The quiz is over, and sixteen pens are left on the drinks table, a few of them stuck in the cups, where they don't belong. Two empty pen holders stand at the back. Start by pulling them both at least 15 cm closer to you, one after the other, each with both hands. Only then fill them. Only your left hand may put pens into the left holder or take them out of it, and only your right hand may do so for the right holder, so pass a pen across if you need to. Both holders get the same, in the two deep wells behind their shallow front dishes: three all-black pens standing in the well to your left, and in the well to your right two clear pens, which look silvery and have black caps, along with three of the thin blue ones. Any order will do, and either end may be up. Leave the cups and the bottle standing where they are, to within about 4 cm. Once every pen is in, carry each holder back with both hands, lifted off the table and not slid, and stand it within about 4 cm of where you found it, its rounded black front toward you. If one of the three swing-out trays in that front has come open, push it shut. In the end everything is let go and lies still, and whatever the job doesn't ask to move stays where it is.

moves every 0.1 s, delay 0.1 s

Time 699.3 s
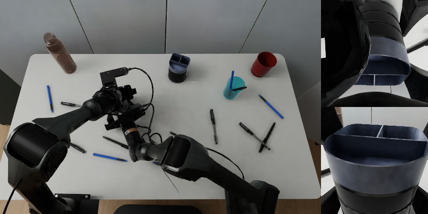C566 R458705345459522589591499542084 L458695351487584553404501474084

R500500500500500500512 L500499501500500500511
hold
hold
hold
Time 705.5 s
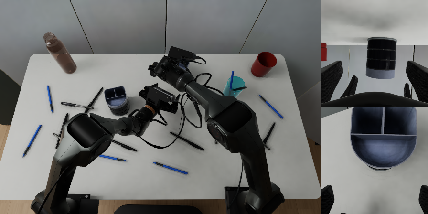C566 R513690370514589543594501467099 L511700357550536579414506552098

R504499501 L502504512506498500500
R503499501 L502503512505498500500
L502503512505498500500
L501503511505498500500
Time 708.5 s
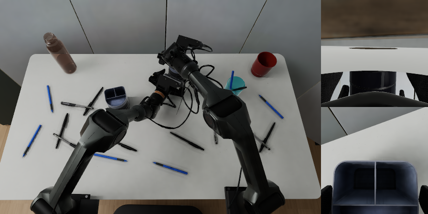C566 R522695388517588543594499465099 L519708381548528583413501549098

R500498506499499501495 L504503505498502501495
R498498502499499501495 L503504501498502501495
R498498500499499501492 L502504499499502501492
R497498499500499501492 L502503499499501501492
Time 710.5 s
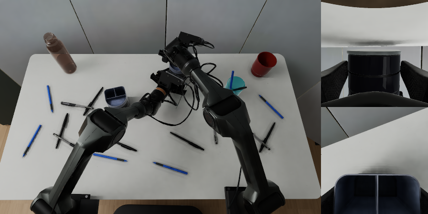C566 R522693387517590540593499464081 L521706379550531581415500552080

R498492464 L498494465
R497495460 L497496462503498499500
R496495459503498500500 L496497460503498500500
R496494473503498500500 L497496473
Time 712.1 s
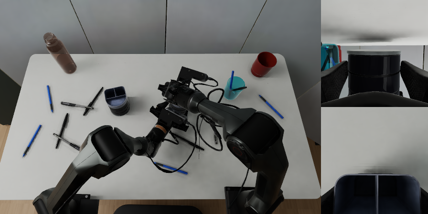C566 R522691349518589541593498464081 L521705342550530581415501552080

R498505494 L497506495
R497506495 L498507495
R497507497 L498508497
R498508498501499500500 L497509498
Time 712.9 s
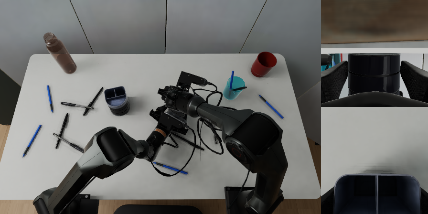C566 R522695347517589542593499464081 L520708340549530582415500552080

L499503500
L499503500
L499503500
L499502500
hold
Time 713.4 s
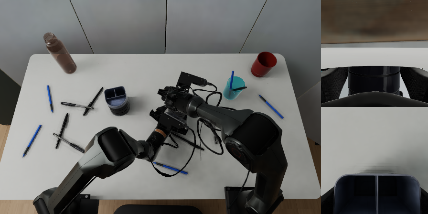C566 R522695347517589542593499464081 L520708340549529582414500552080

hold
hold
hold
R500500500500500500519 L500500499499500500520
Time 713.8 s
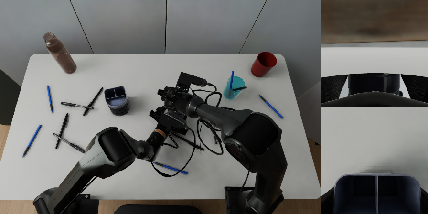C566 R522695347517589543593499465081 L520709340549529582414500551080

R500500501500500501519 L500500499499500500520
R498498496500500501511 L498498494499500500511
R496497490 L498495488
R493494482 L495491481
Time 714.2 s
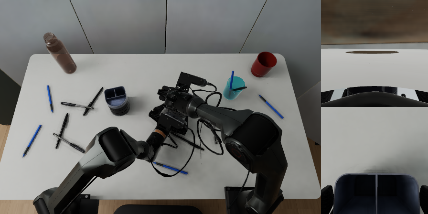C566 R522695347517589543594499465098 L519710339548531582413500550099

R491493476 L495485476
R496488482 L496479476500504501500
R501483490500502500500 L497476478497506503500
R512478505502502500500 L498476484493510507500
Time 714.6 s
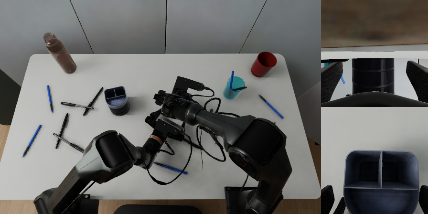C566 R518691341515588544594501466098 L515708333547534581414500551099

R520475515 L498478487490513511500
R518481515501501500500 L500484491493512511500
R523484518501500499488 L497487494494511511488
R527485520501499498488 L496488495495511511488
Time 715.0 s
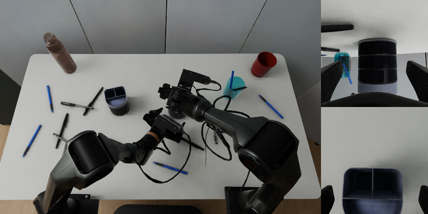C566 R523684345516587547594501466096 L514703329551546572419499559096

R530484524501498497493 L495486495495512512493
R533485524501497496486 L494486495496512513485
R535487524500496495486 L493485494496513513486
R536489522499496495492 L493485495497513513493
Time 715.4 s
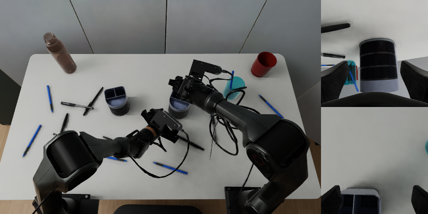C566 R533680352519586548595497468078 L511700327552559562426494567077

R538492520499496494486 L492485495497513513486
R539493518498495493486 L491485495498513513486
R538495517497495493493 L490486494498512513493
R539495516497494493486 L488487492498513514486
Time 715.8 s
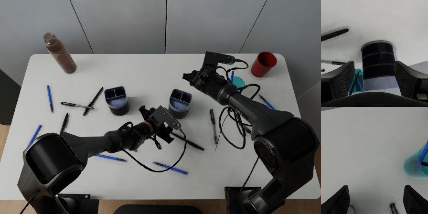C566 R547678358524585546595488473062 L508698325550570552436490576061

R540495515497494494486 L486489490498513514486
R536496512497495495492 L486490491498512513493
R535493513499496496486 L483491488498513515486
R535489514500497497487 L480492485497515517487
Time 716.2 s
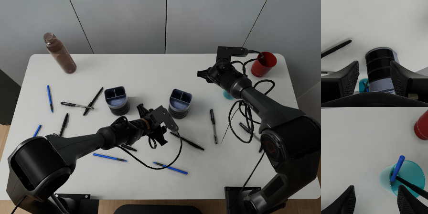C566 R560677362529585544595478479045 L503697322544579542448485584045

R529493516502500499493 L476493482496515519493
R522497517504502501500 L474495479495515519500
R510500513504502503500 L472497477495516520500
R504501509503500502500 L471498476495516520500
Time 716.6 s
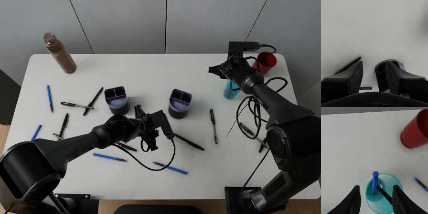C566 R570675365531584545595476479036 L495696315533590529464483592035

R501501506 L471499475495516521500
R500501505 L471500474495516520500
R500502503 L471500472495517520500
R501502503 L471501471494517520500
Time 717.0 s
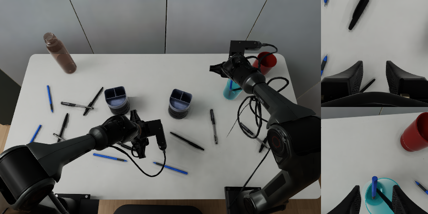C566 R570675366530583546595477479036 L485697307516597518481485597035

R501502503 L469503469494517521500
R500501502 L466505468493516521500
L465506469493517521500
L465507470493517521500
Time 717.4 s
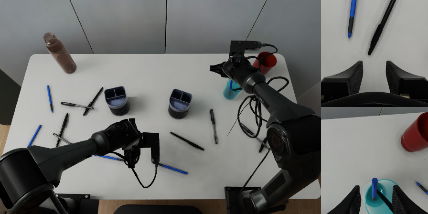C566 R570676367530583546595478479036 L476699297497600509499491600035

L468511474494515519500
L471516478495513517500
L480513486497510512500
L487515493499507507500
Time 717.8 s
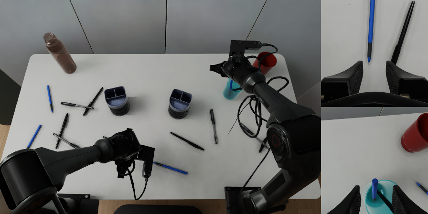C566 R570676367530583547595478479036 L467703289480598504514499599035

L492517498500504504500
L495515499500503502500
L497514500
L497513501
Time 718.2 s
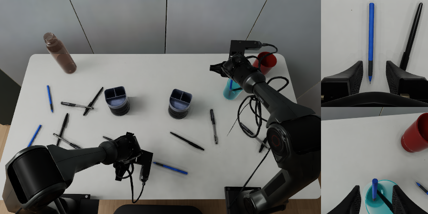C566 R570676367530583547595478479036 L465708288476597503517501599035

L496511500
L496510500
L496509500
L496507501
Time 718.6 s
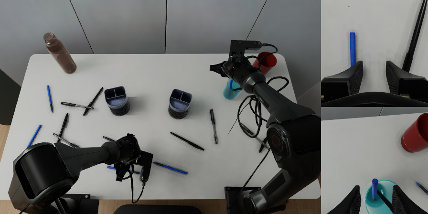C566 R570676367530583547595478479036 L465711288477597503517501599035

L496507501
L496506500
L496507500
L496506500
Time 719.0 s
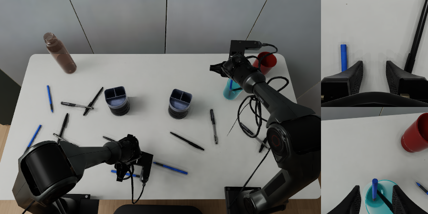C566 R570676367530583547595478479036 L465714288477597504517501599035

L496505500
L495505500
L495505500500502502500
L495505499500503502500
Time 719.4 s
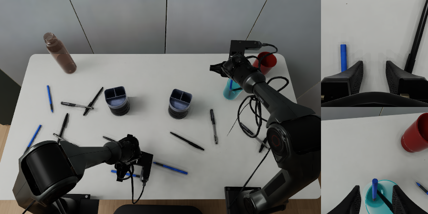C566 R570676367530583547595478479036 L465714288477597504517500599035

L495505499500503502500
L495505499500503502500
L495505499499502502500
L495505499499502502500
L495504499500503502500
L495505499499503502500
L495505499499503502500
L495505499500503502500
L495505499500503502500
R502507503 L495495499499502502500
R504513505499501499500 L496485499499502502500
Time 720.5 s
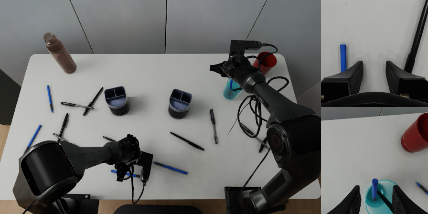C566 R570676367530583547595478479036 L465714288477597504517500599035

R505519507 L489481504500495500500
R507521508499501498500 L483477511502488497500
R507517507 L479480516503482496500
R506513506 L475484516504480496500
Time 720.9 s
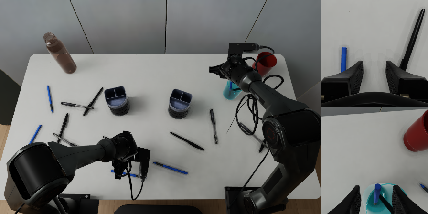C566 R571682369531584545595477478036 L463709291478598503508499600035

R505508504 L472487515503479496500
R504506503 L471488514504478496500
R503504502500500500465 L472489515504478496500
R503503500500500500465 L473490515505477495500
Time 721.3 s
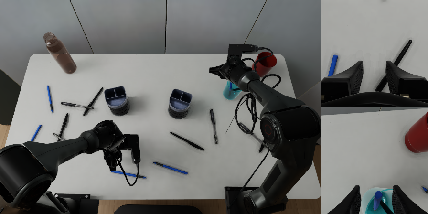C566 R572685370531584545595476478028 L454705296482598502483495598035

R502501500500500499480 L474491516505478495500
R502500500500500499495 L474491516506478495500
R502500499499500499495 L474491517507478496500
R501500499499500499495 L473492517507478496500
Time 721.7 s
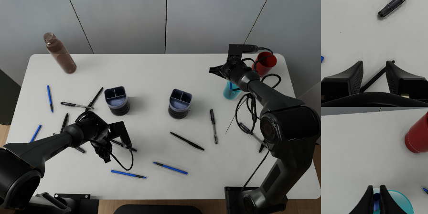C566 R572685371531583545595477478006 L446703301486599502457492590035

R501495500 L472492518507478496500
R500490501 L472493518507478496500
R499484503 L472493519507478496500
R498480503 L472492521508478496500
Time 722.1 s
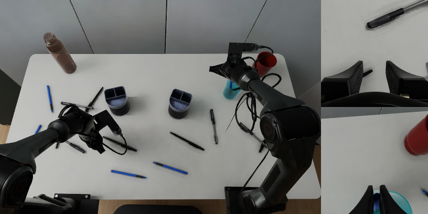C566 R572683372531583546595476478006 L437702307489599505434489575035

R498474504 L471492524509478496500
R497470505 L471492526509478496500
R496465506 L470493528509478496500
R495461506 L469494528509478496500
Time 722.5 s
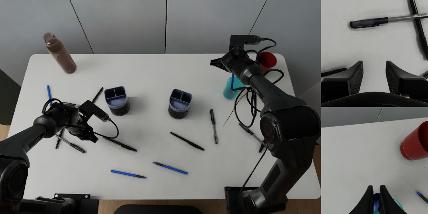C566 R572676375532583545594476478006 L428700314492599511417487554035

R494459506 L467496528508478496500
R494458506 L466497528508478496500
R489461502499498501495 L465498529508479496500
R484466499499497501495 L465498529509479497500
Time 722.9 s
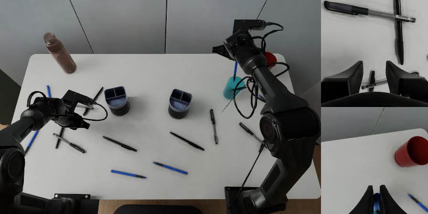C566 R571663378533583546594476477006 L417700323493598516405488529035

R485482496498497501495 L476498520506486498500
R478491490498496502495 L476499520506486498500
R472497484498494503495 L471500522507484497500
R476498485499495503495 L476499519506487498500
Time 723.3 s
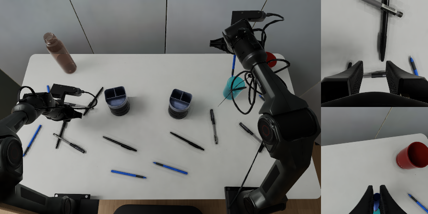C566 R566657378530583546595477480006 L409701330492597521401490509035

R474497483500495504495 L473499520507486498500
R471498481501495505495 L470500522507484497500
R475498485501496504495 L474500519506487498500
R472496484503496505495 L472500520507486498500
